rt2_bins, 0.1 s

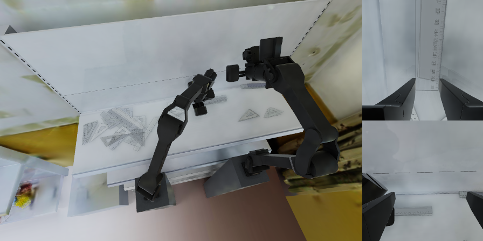R 362 -239 279, 78 -1 -63, -2 -100 0, 86. L 404 -63 34, 31 5 -95, -95 -3 -31, 25. Camera -85 118 754, 47 -10 -87, -21 -98 0

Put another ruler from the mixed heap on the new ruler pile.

0 128 128 128 128 128 128 1 129 128 125 128 129 127 142
